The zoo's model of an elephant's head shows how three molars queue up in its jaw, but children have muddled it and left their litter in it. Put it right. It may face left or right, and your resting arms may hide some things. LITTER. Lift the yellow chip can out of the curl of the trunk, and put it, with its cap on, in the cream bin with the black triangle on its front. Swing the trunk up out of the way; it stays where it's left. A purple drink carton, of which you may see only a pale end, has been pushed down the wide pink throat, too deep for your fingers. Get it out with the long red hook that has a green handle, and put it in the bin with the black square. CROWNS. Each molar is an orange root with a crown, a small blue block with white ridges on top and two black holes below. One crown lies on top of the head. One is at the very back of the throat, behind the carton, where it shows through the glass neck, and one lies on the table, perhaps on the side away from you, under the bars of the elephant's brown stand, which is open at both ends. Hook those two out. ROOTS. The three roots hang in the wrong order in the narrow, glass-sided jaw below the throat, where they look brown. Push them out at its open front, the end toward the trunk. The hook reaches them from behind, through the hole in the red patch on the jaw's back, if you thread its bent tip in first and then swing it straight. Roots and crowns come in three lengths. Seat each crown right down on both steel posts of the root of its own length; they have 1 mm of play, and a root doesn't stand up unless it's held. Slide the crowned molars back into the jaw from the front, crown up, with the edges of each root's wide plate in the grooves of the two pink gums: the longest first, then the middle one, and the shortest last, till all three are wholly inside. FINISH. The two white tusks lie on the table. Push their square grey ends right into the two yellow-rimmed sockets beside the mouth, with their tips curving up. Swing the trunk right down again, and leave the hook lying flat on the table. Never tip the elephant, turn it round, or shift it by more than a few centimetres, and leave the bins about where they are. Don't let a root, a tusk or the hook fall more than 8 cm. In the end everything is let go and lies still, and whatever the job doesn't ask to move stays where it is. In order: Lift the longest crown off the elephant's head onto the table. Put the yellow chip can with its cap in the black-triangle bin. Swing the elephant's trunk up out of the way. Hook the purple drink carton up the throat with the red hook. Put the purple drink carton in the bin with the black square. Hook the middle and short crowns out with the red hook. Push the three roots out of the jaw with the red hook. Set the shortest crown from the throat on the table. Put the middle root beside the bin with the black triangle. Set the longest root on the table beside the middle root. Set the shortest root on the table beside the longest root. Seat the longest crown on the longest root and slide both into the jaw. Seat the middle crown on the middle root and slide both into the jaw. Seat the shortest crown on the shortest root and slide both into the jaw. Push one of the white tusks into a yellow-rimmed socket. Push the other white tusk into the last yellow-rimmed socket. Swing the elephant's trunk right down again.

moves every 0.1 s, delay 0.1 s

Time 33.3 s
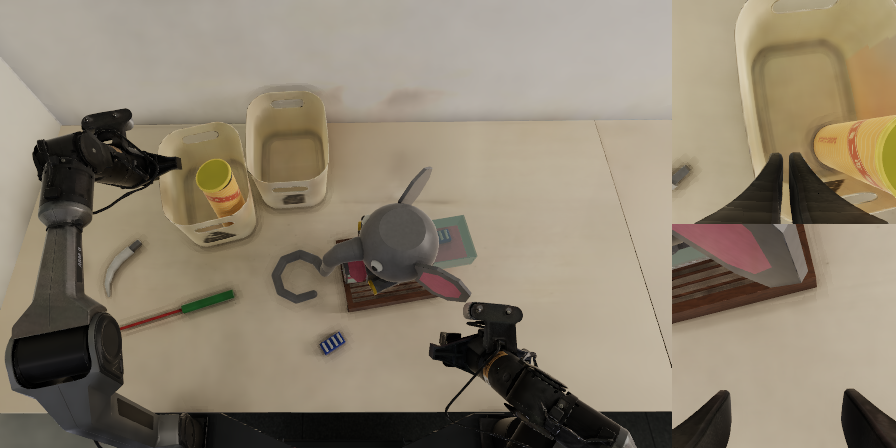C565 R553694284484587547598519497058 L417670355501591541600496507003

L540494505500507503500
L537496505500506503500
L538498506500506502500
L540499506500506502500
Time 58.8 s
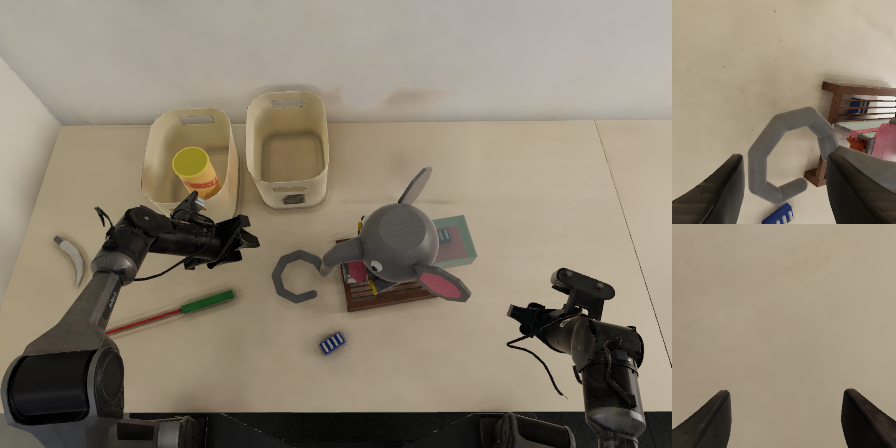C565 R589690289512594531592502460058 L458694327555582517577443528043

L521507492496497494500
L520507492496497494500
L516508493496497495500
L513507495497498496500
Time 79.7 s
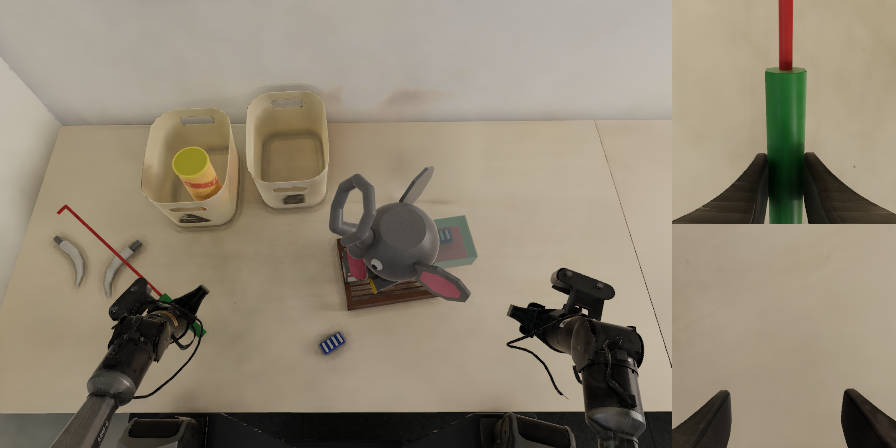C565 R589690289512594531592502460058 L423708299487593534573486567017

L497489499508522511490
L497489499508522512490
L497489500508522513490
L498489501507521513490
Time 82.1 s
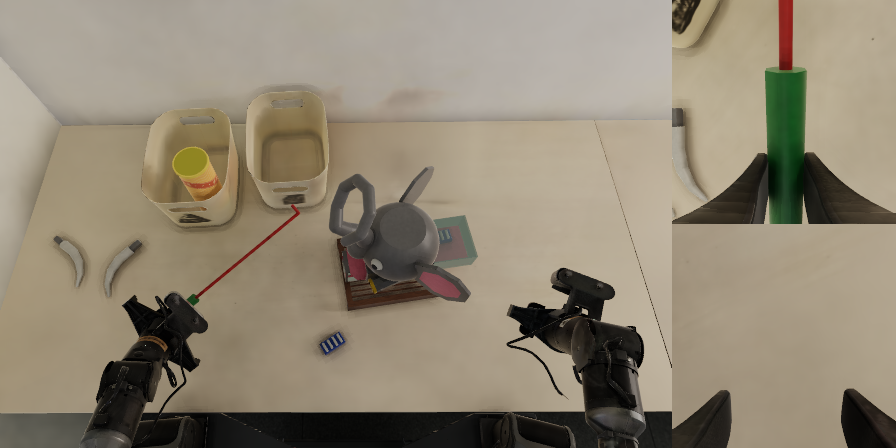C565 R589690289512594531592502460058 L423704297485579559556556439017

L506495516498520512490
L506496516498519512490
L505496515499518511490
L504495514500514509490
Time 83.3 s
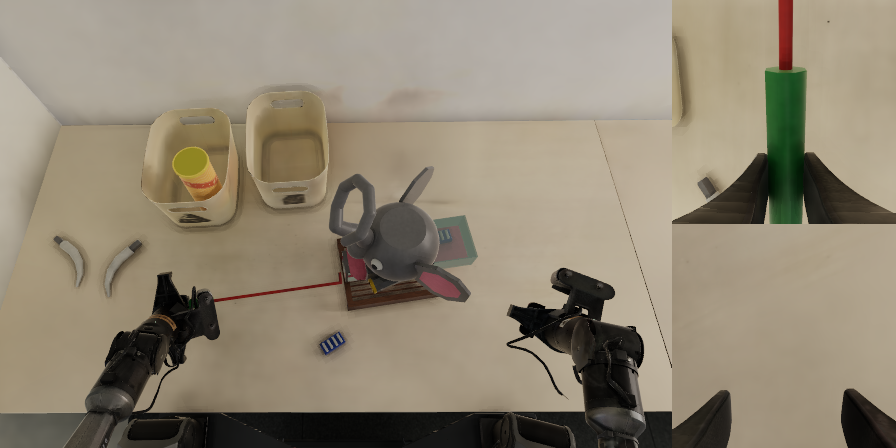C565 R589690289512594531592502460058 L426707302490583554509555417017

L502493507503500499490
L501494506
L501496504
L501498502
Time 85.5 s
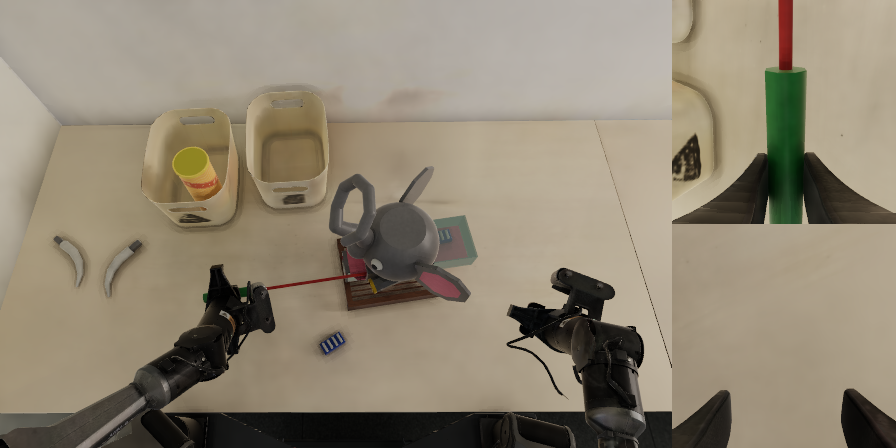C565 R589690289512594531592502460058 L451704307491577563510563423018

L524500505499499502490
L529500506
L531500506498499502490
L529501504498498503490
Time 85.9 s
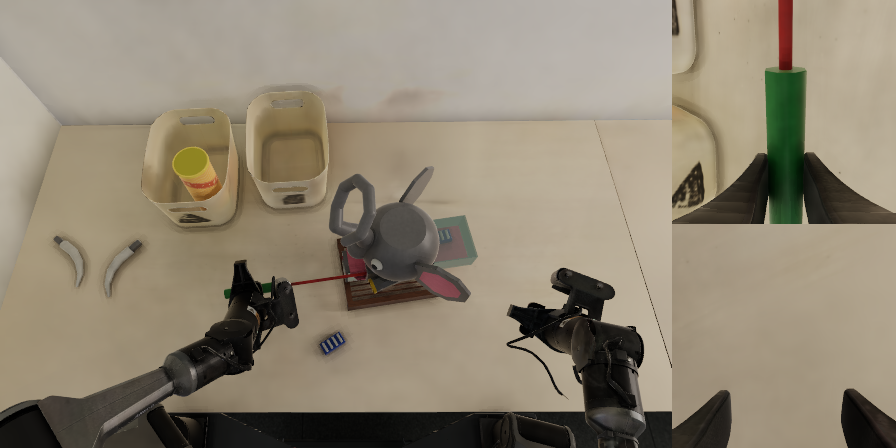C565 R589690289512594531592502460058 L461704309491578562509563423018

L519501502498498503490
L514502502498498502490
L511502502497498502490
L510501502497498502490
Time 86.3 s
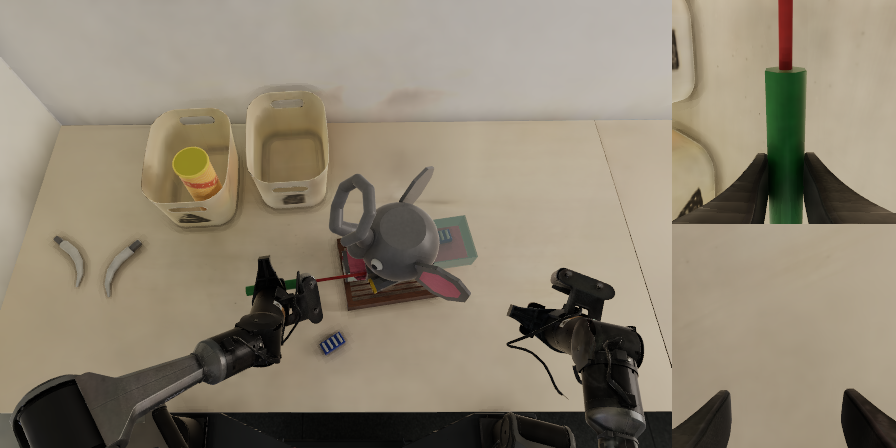C565 R589690289512594531592502460058 L471705310492579560510561421017

L508501501497499503490
L502501501498499503490
L500502500497499503490
L501502501496499503490
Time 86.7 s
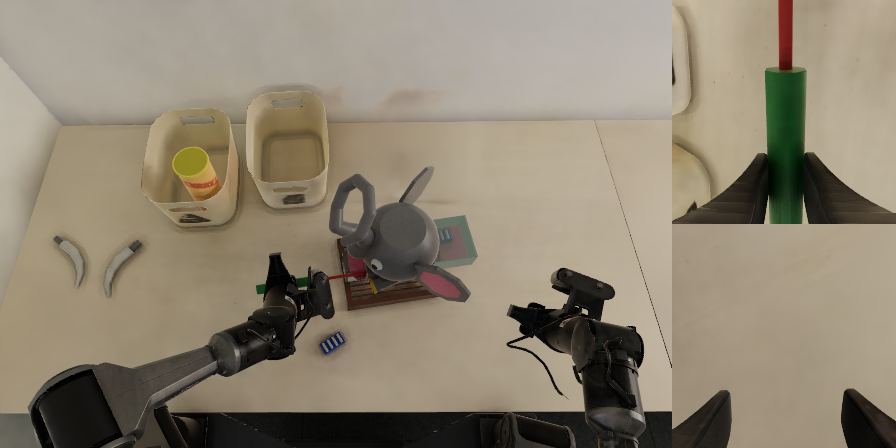C565 R589690289512594531592502460058 L475705311492581558510559420017

L502502501495499503490
L501502502494499503490
L500502501494499502490
L497502501496499503490
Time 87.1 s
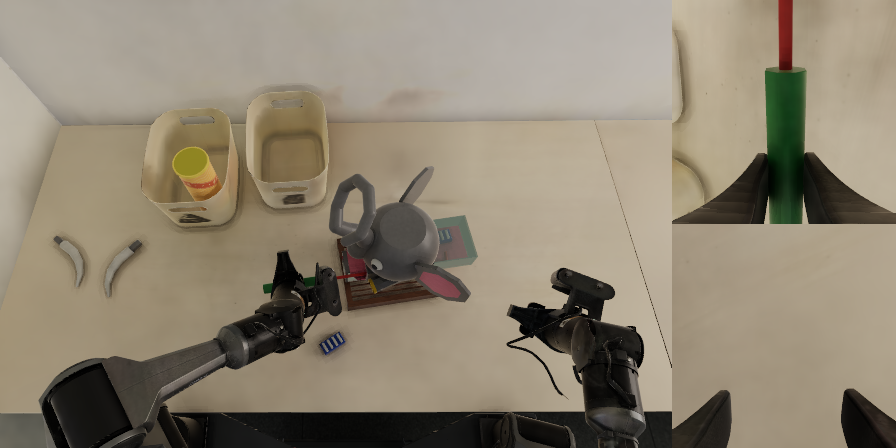C565 R589690289512594531592502460058 L478705311492584554510555417017

L495501500497499503490
L493501500499499503490
L492501500499499503490
L492501500499499503490
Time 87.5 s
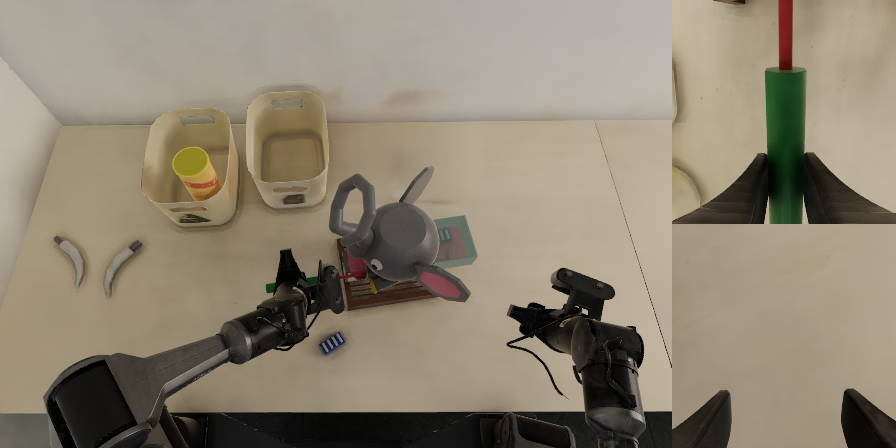C565 R589690289512594531592502460058 L479705311493585552510553416017

L492501500499499503490
L494501500
L496501500
hold
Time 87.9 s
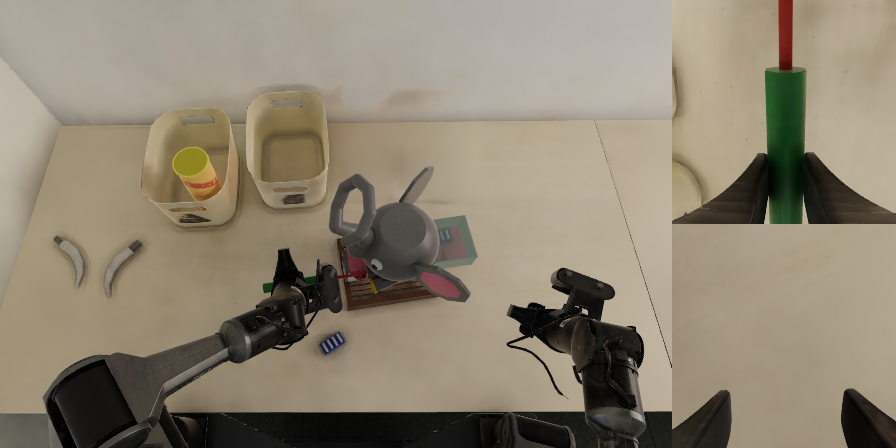C565 R589690289512594531592502460058 L478705312491585552509552415017

hold
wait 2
L499501503494500499490
L497501506488500498490
L497501509487501498490
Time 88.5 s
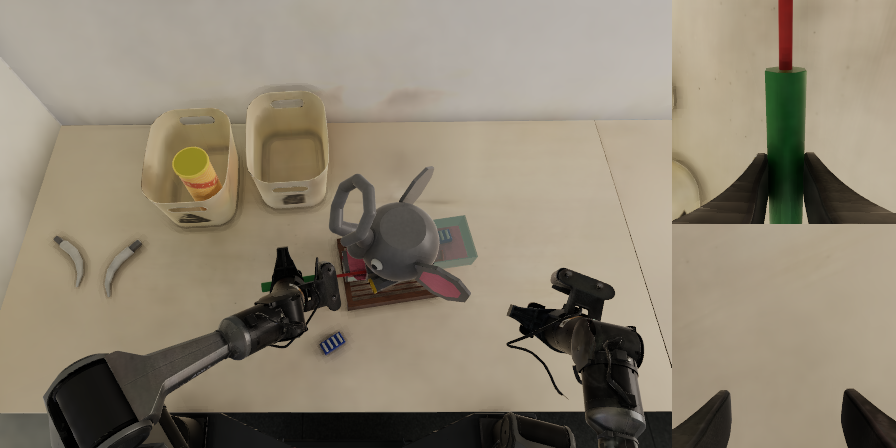C565 R589690289512594531592502460058 L477706312490587549510549414017

L498501511490501498490
L498501513493501499490
L497500514495501499490
L499499509497501499490
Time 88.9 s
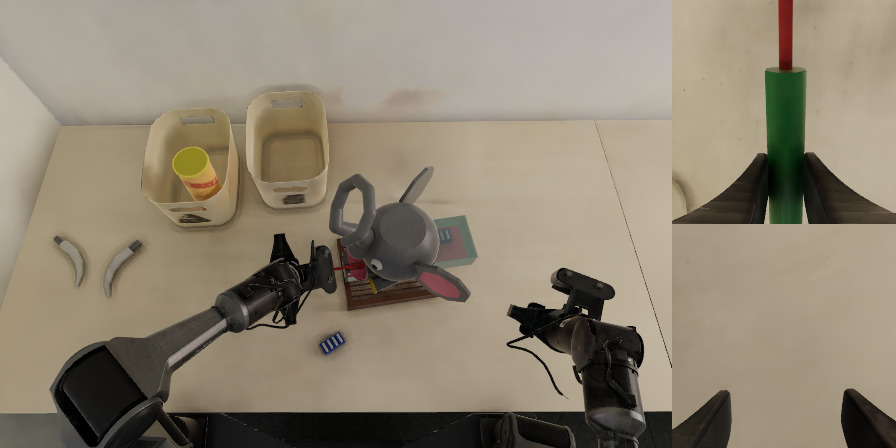C565 R589690289512594531592502460058 L475706316491592538510539408017

L500499504
L495500501
L489500500
L482500498
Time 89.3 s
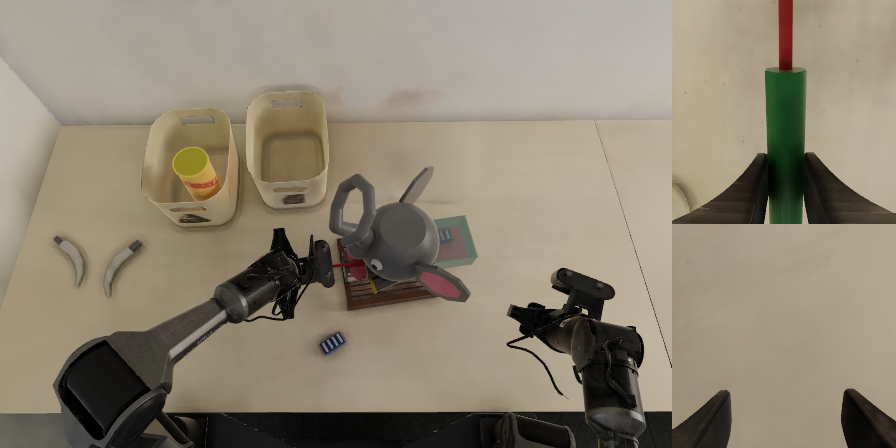C565 R589690289512594531592502460058 L475706318492593536509537407017

L476499496
L473498495
L473498495
L473498495
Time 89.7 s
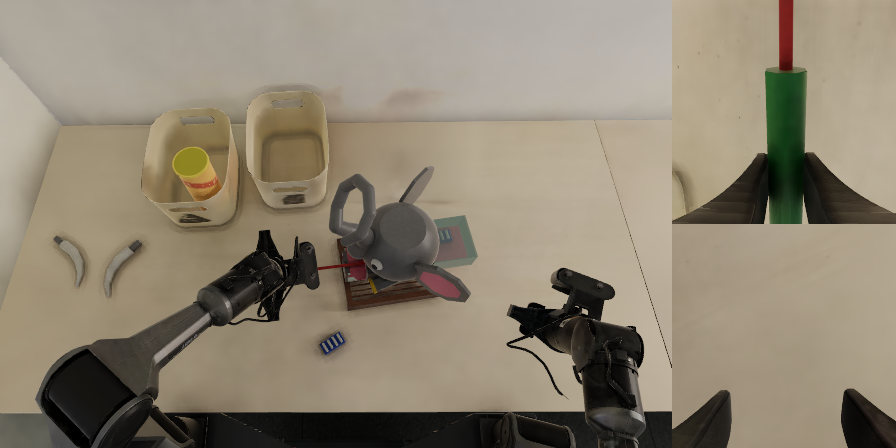C565 R589690289512594531592502460058 L467706316491593535509536407017

L473498495
L482498497
L485498497
L485498497
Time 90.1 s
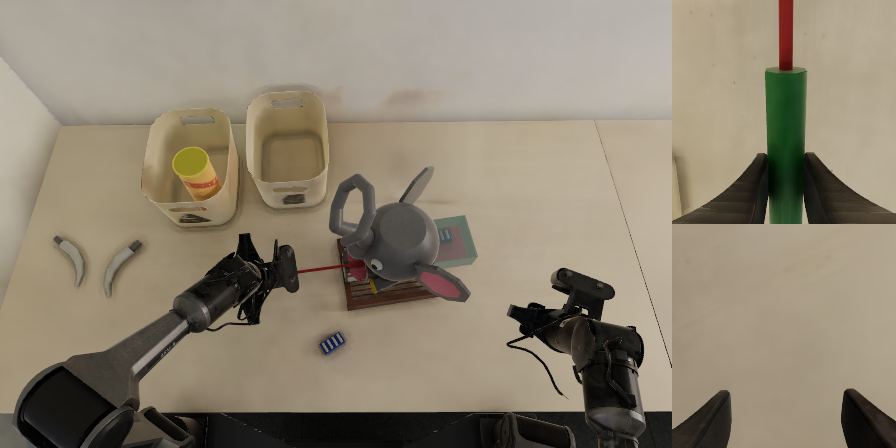C565 R589690289512594531592502460058 L459706315491593534510535407017

L485498497
L490497498
L492497499
L493498499
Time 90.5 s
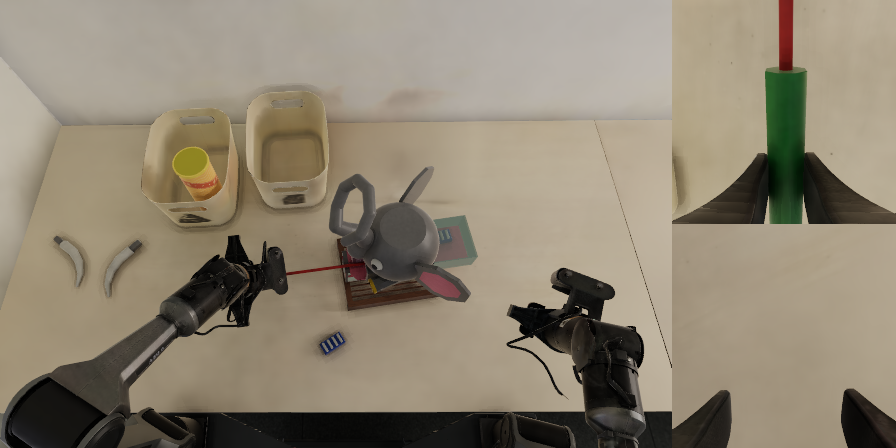C565 R589690289512594531592502460058 L454706314491594534510535407017

L492498499
L492498498
L492498498
L492498499
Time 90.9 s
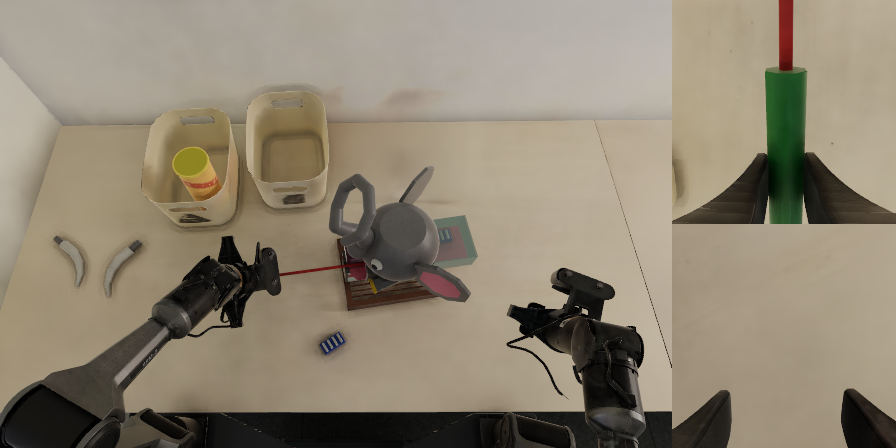C565 R589690289512594531592502460058 L451706313491594534510535407017

L495498499
L498498500
hold
L501498500
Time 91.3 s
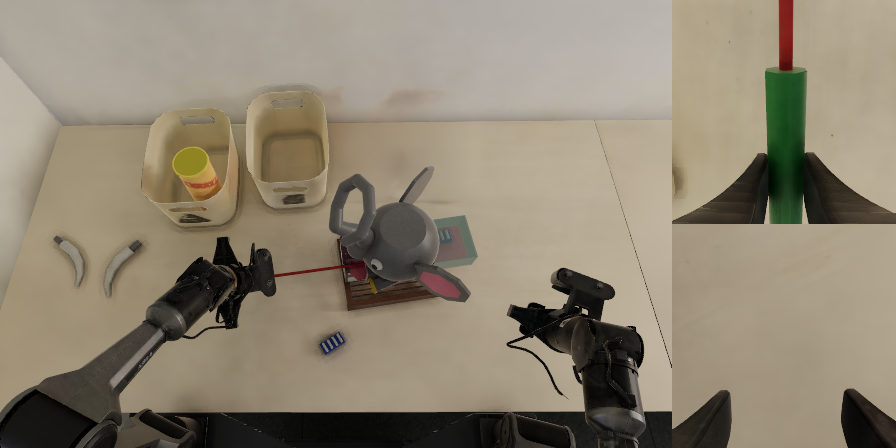C565 R589690289512594531592502460058 L450706313491594534510535407017

L501498500
L501498500
hold
hold
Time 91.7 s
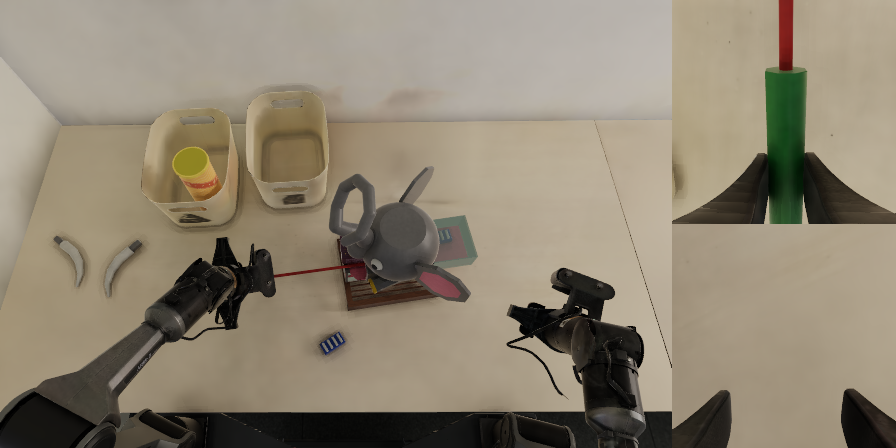C565 R589690289512594531592502460058 L450706313492593535510536407017

hold
hold
hold
hold
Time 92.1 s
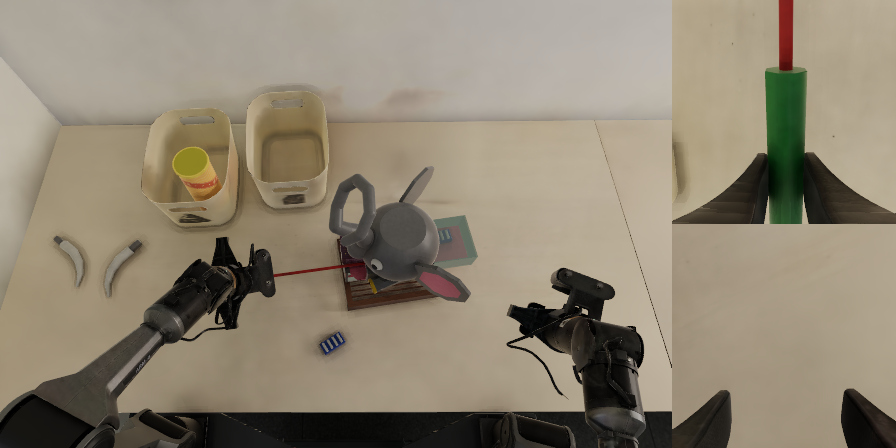C565 R589690289512594531592502460058 L450706313492593536510536407017

L504499497505500500490
L509498494510500501490
L510497491515500502490
L508496491519500503490
L505496490522500504490
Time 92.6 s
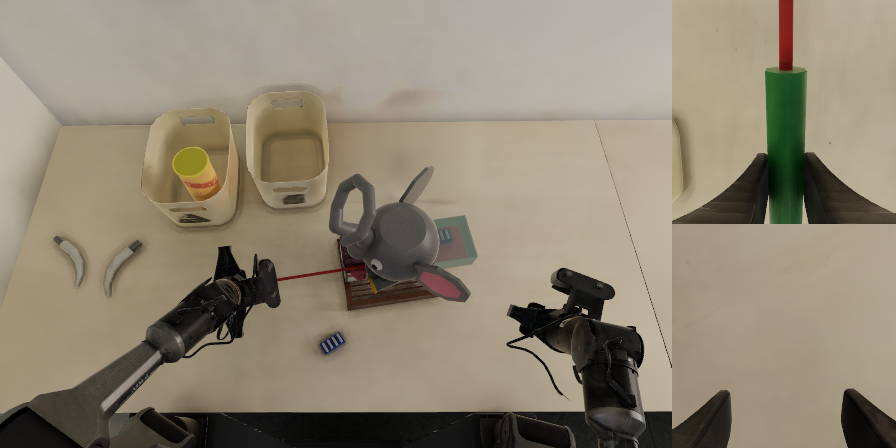C565 R589690289512594531592502460058 L452706310491589545511546412017

L504496489524500504490
L502496495517500502490
L500495500510500501490
L490496501504501502490
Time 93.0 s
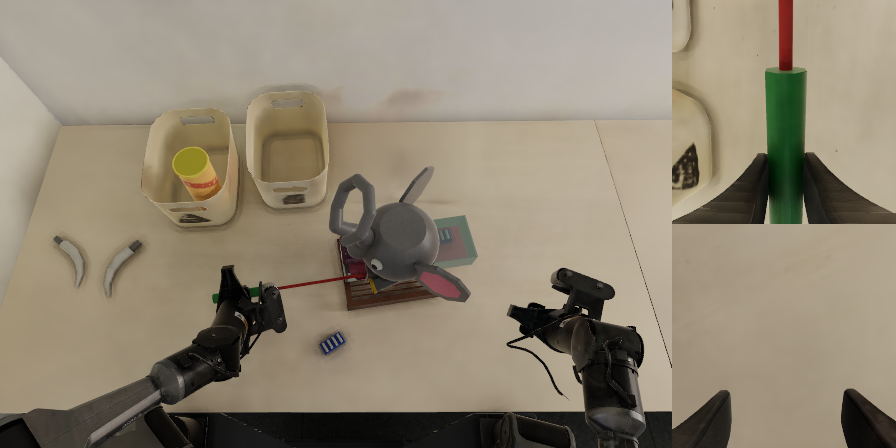C565 R589690289512594531592502460058 L454705307490577563510564424017

L479498498500500502490
L472499497
L471500496498502502490
L471500494496502501490
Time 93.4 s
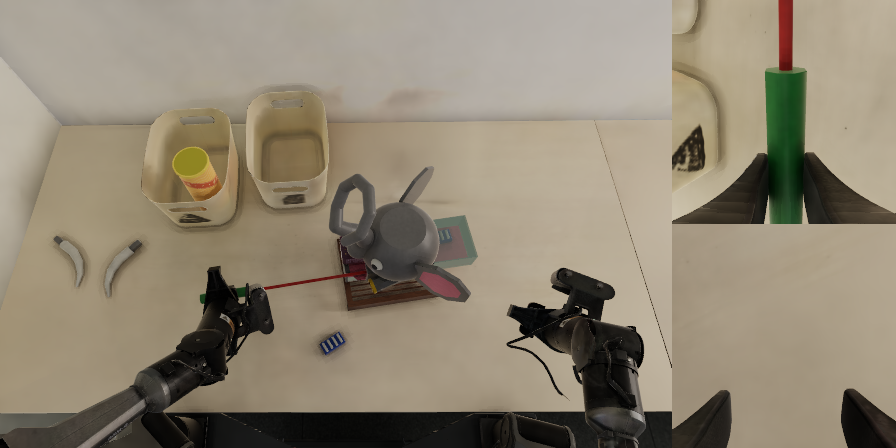C565 R589690289512594531592502460058 L447704307488576564510565425017

L470500493493502500490
L469501491489502500490
L478501492489503500490
L478500491487503499490
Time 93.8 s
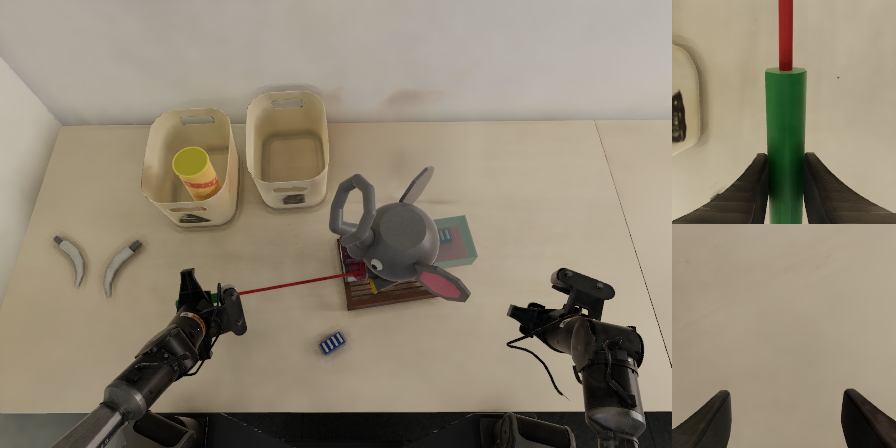C565 R589690289512594531592502460058 L436705303488582556512558419017

L485497495491503498490
L490497496493503499490
L483499496488503499490
L472501496482502498490
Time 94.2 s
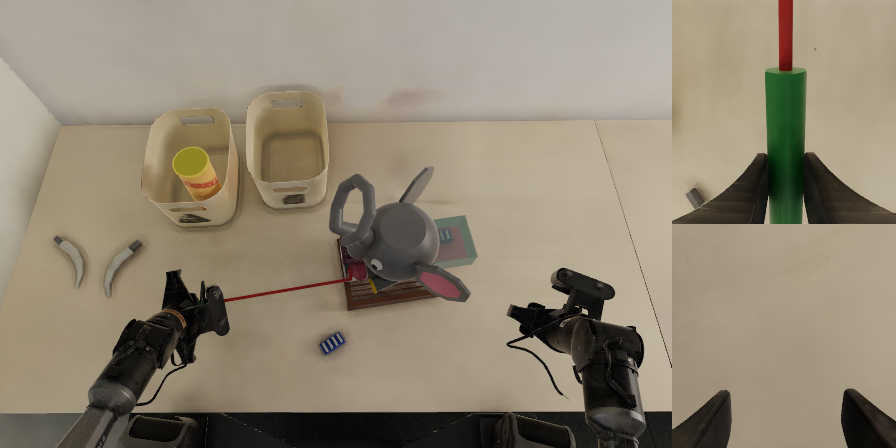C565 R589690289512594531592502460058 L430705301491587548512548413017

L474510508480503497490
L482519519480503497490
L487523528482503497490
L487524532483502498490
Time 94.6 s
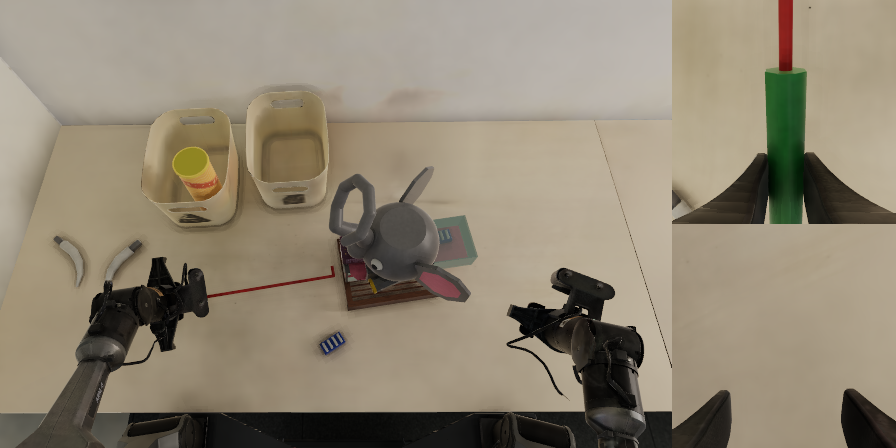C565 R589690289512594531592502460058 L422708305494595530512530405017

L488525533484502498490
L490525531484501498490
L493519521487501498490
L494519515489502498490
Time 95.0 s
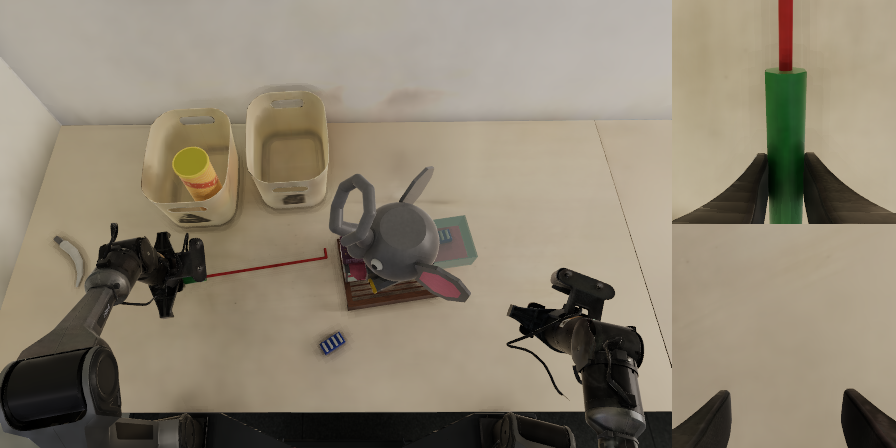C565 R589690289512594531592502460058 L419715317496599515513516402017

L495520511490502499490
L495520511491502499490
L496518509491502499490
L497513505493502500490
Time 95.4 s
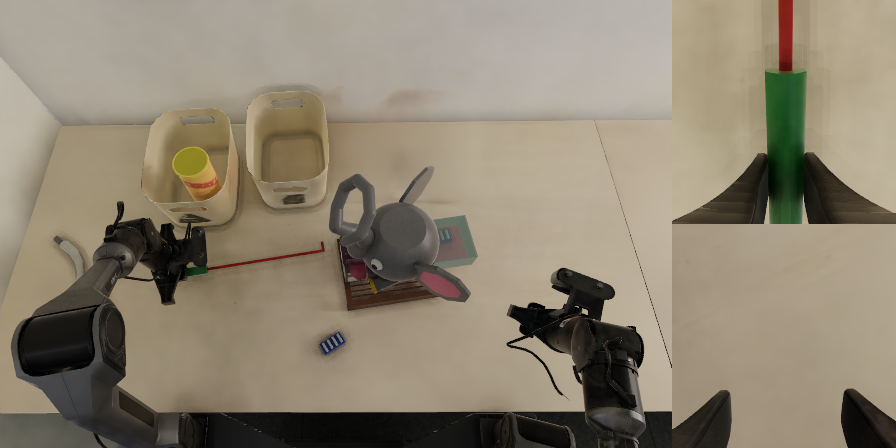C565 R589690289512594531592502460058 L417721322498600507513508401017

L498512501495502500490
L499511498496502500490
L499512498497502500490
L499512499
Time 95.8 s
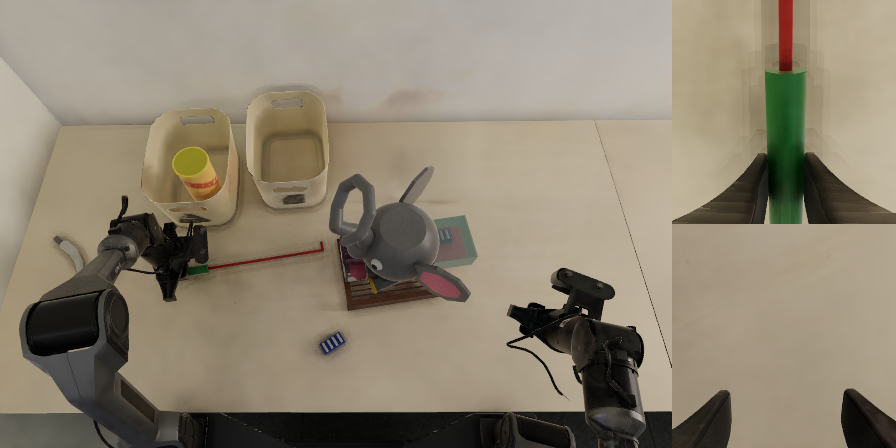C565 R589690289512594531592502460058 L417724323498600503513504401017

L499512499
L499513499
L500511497497502500490
L500509496497502500490
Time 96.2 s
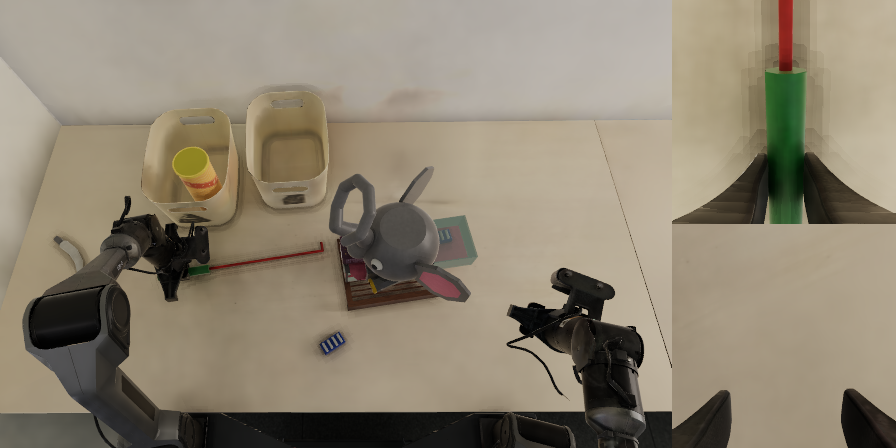C565 R589690289512594531592502460058 L416726324498600504513504401017

L500506496497502500490
L500505496497502500490
L500505496497502500490
L500505496497502500490
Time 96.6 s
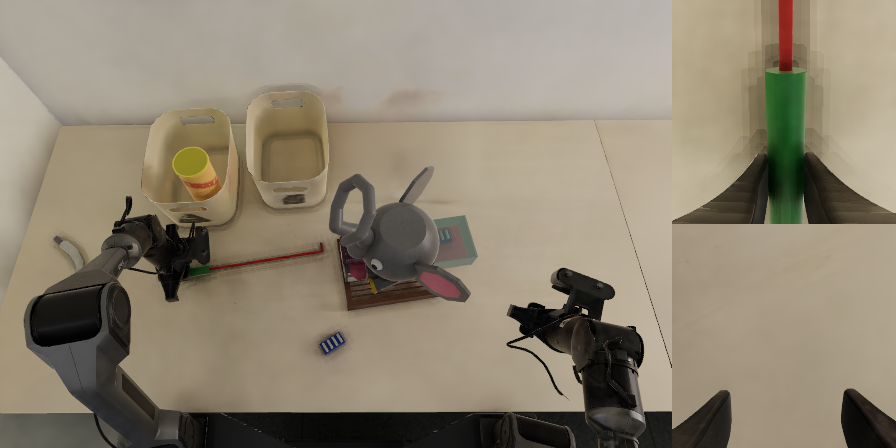C565 R589690289512594531592502460058 L416727324498600503513503401017

L500504497
L500502499
hold
hold
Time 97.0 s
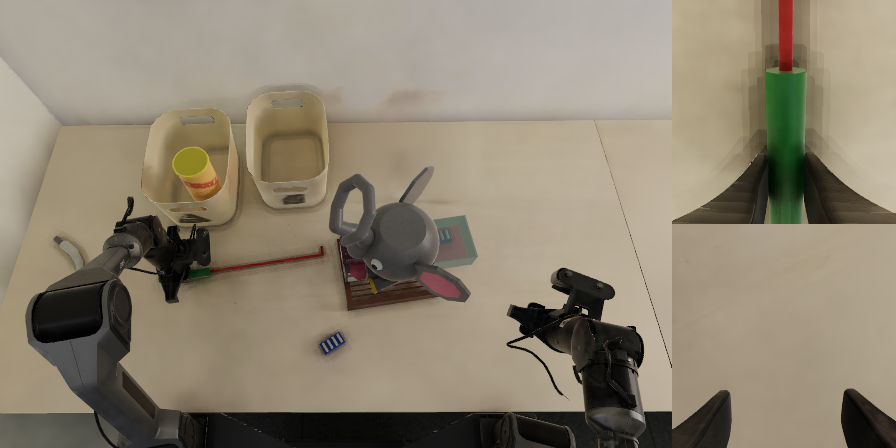C565 R589690289512594531592502460058 L416728323498600502512502401017

hold
hold
L500499500500500500529
L500499500500500500529
L500499500500500500520
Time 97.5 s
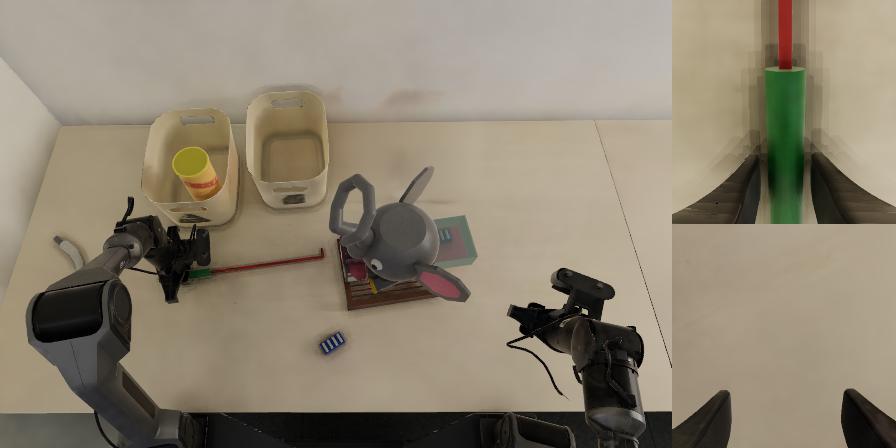C565 R589690289512594531592502460058 L416729323498600502512502401035

hold
hold
hold
hold
L503481500501500500526
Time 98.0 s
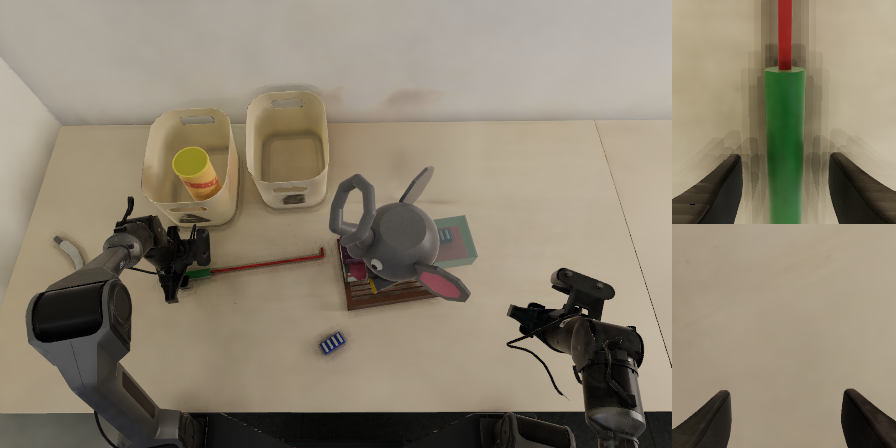C565 R589690289512594531592502460058 L416729323498600502512502401046

L505462499501500500526
L519465497505500501513
L533477495509500501500
L543490493511499501500
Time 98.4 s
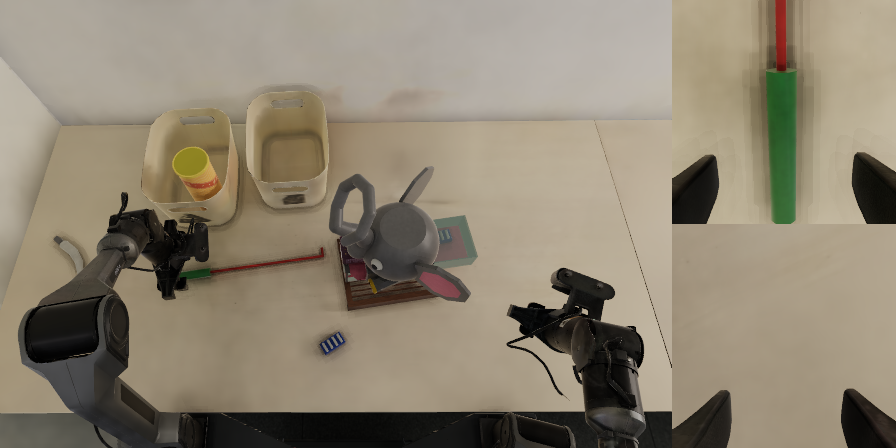C565 R589690289512594531592502460058 L419719322498600504511504401071

L532497495509499501500
L531499495512498500500
L534500493515498500500
L538501491517498499500
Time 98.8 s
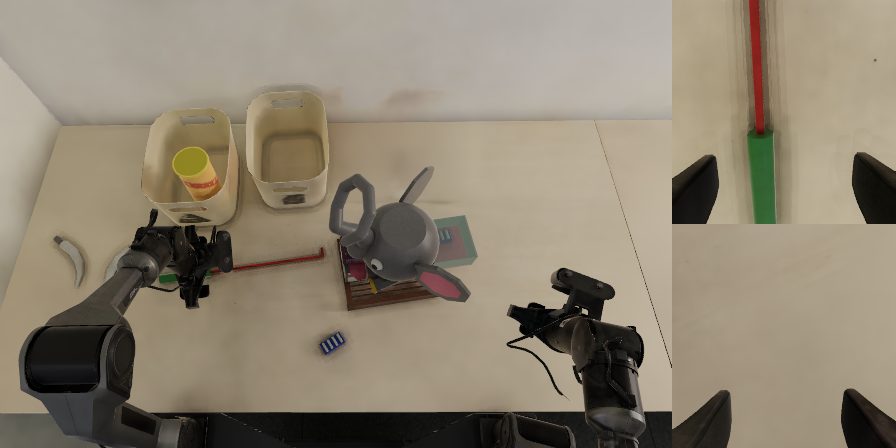C565 R589690289512594531592502460058 L431718319496599514510514402072

L540501493520498496500
L540501495523497494500
L541499500524498489500
L541497504523498485500
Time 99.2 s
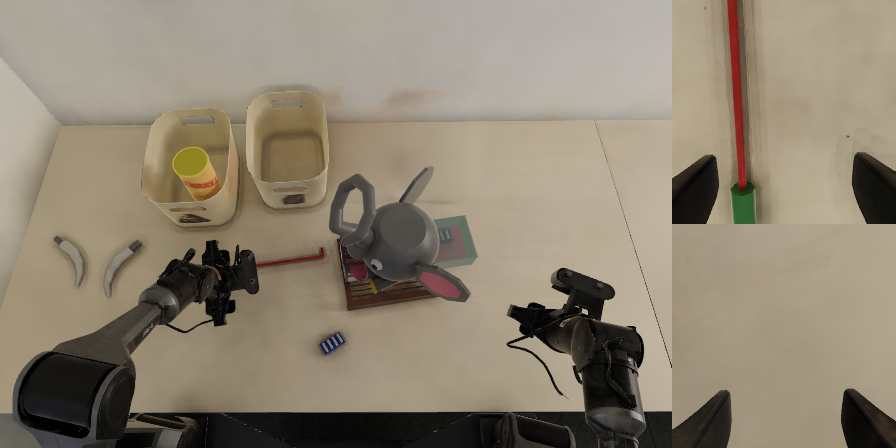C565 R589690289512594531592502460058 L444720316498594533512533407072

L542494508520500481500
L545492509517501478500
L546490509512503475500
L547490509508504473500
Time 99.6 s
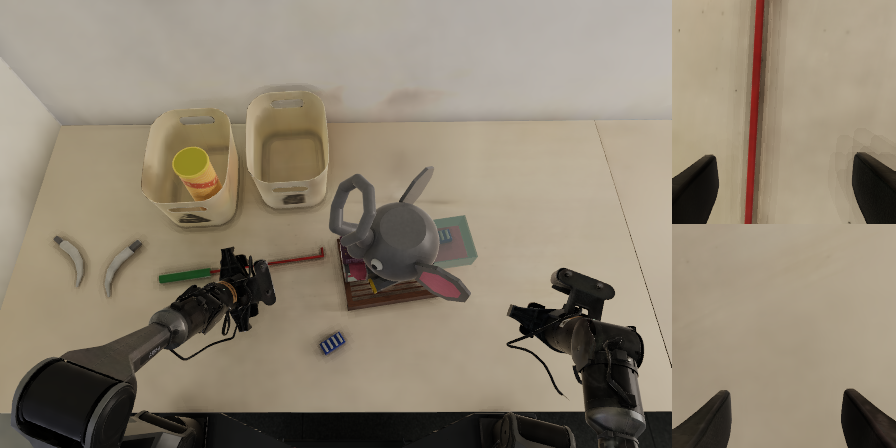C565 R589690289512594531592502460058 L456718318514584552520550415072

L549492505503506472500
L549492503499507472500
L545489503497507473500
L544487505495508474500
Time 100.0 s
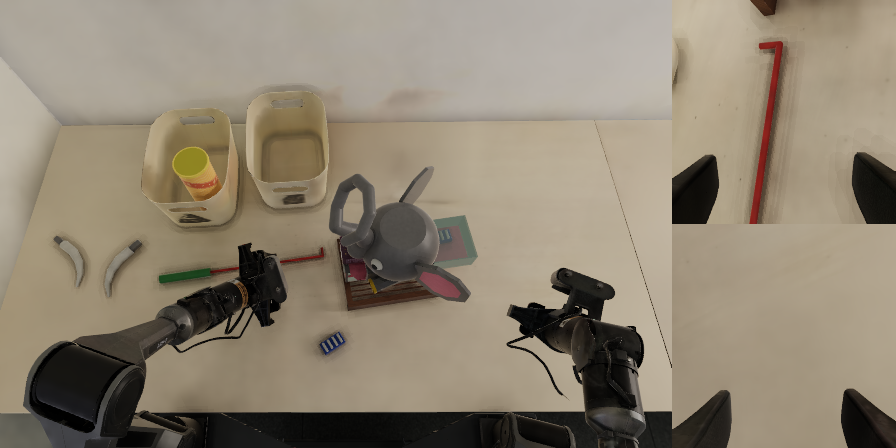C565 R589690289512594531592502460058 L471716321540574554527547416072

L542484505494509474500
L540483504492509475500
L537481504490510476500
L535480504488511477500
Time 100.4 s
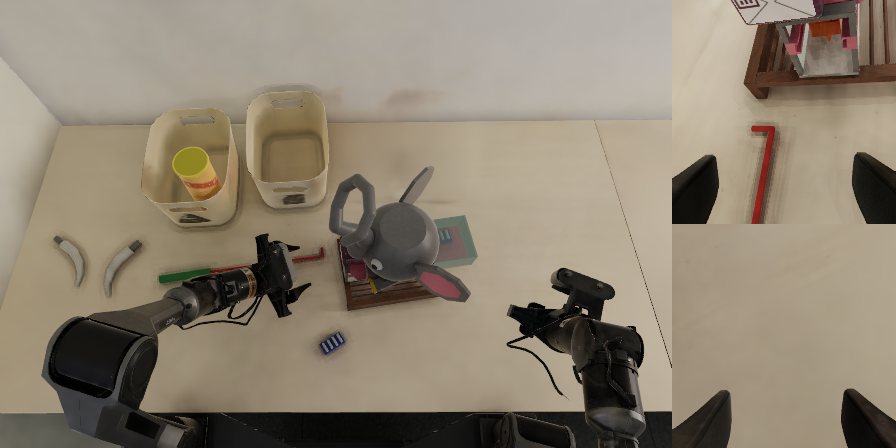C565 R589690289512594531592502460058 L483711323562564545529535411072

L532478504487513478500
L529477503486514479500
L526474503485515481500
L523472503485516482500
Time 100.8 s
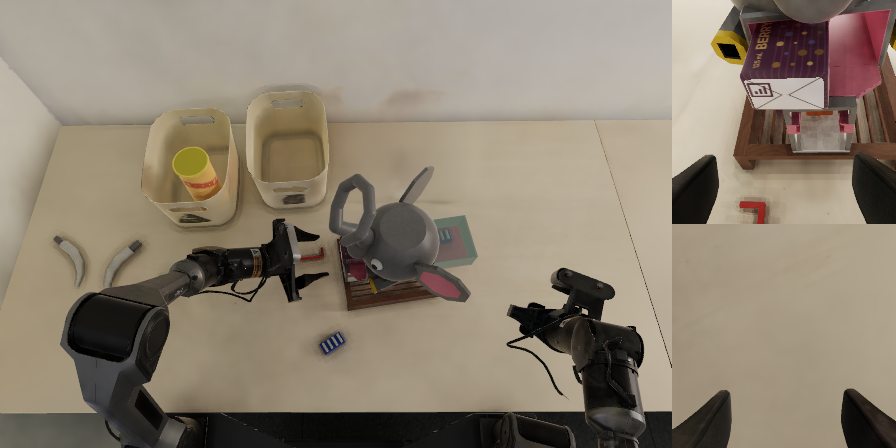C565 R589690289512594531592502460058 L493705326580553529523518404072

L515480500489512488500
L508489496492507493500
L503496494495503496500
L502497495497501497500
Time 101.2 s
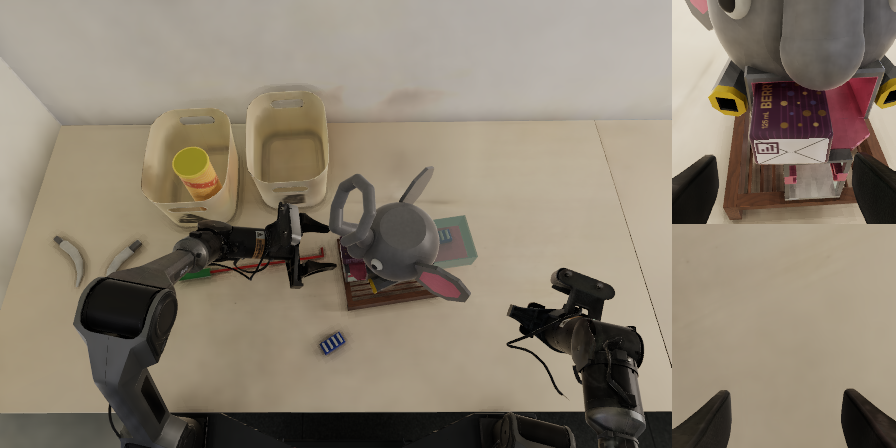C565 R589690289512594531592502460058 L497699328587546515513507401072

L502497496497501497500
L502497497497501497500
L501498497498500498500
hold
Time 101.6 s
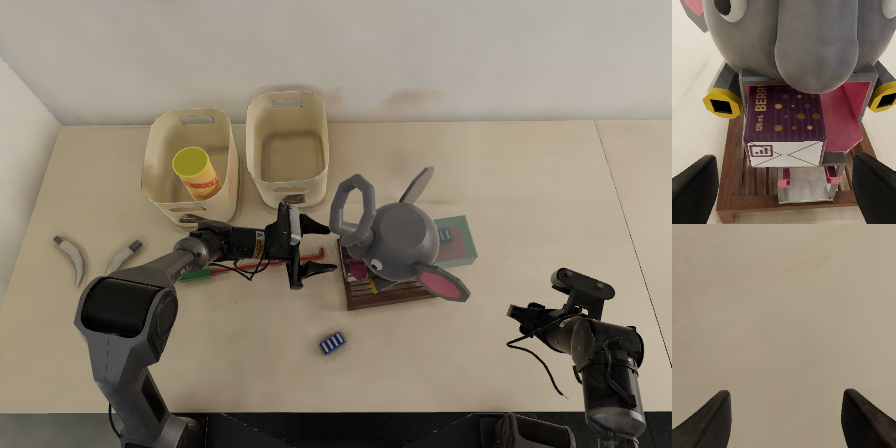C565 R589690289512594531592502460058 L498699327588545513512504401072

hold
hold
L508502501
L514504502
L517506503
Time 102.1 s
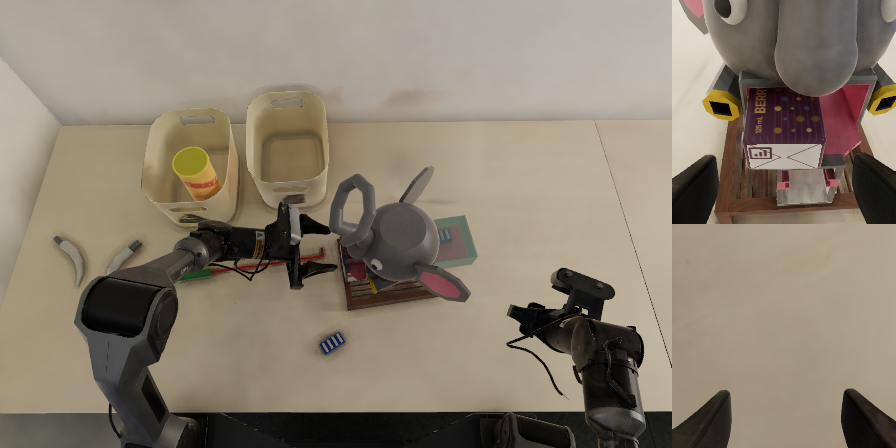C565 R589690289512594531592502460058 L498699327589544513513503401072

L513505503
L511505504501500501500
L510504505
L510504505
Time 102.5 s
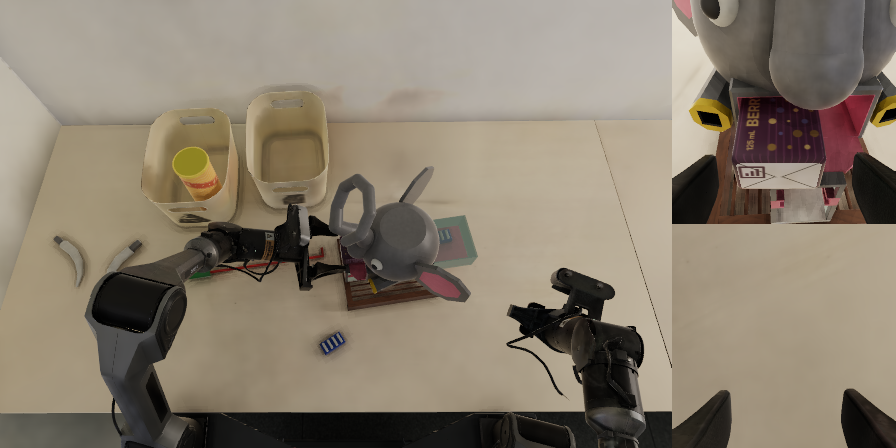C565 R589690289512594531592502460058 L502700327589544512512502401072

L510504505
L510504505
L510504504
L508503504
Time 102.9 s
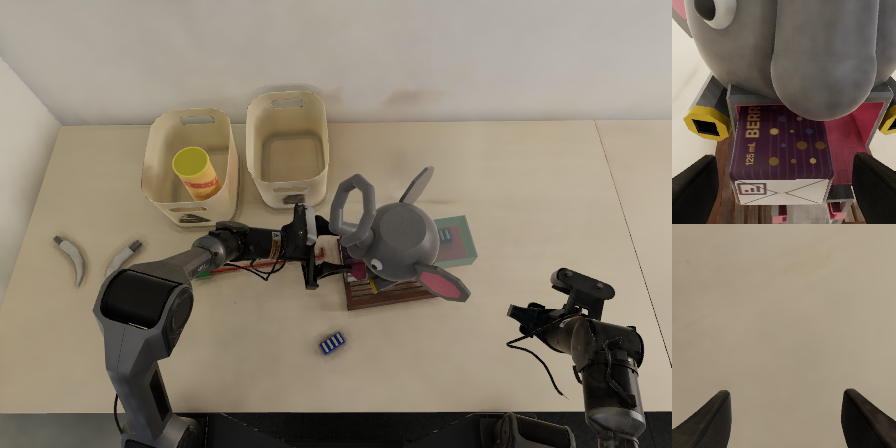C565 R589690289512594531592502460058 L505701327589544511512502401072

L506502504
L504502504
L502502503
L502502503
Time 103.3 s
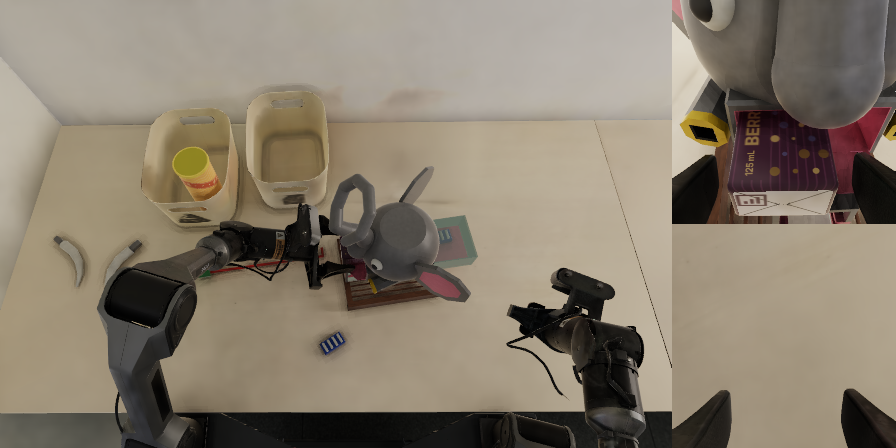C565 R589690289512594531592502460058 L507702328589544512512502401072

L502501503
L502501503
L501501502
hold
hold
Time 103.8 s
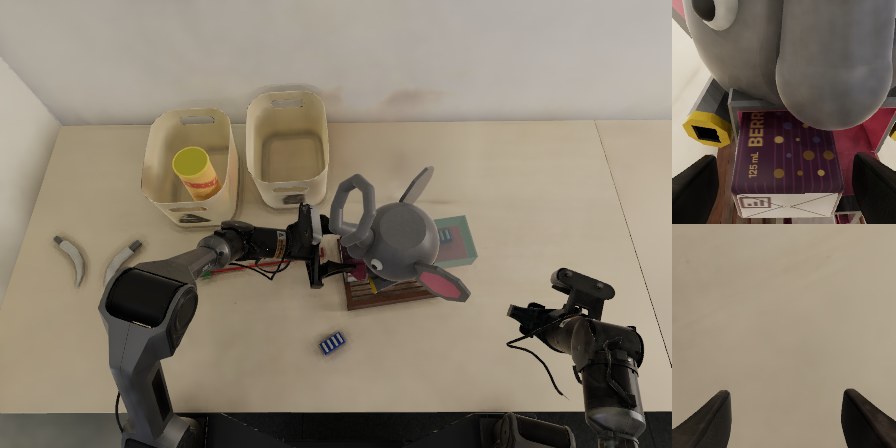C565 R589690289512594531592502460058 L507702328589545512512503401072

hold
hold
L500500500500500499472
L500500500500500499472
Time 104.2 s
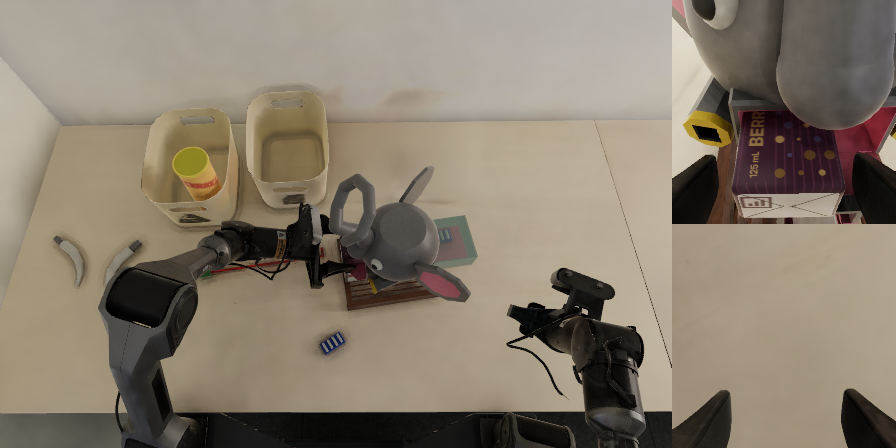C565 R589690289512594531592502460058 L507702328589545513512503401065

L500500500500500499486
L499500501500500500495
L499500501500500500495
L499500501500500500495
